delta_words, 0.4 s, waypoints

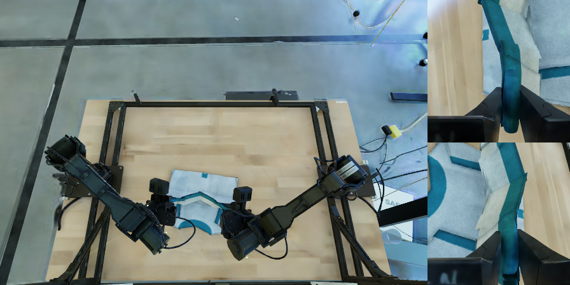R 51 898 169, -55 66 51, 10 -55 83, 12. L -146 904 192, 38 78 50, -13 58 -80, 12. Camera 1049, 1 91 41, 100 -1 0

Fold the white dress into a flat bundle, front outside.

R left 3 down 13 near 15 tipaway 0 close 12 L down 13 near 14 tipaway 0 close 12
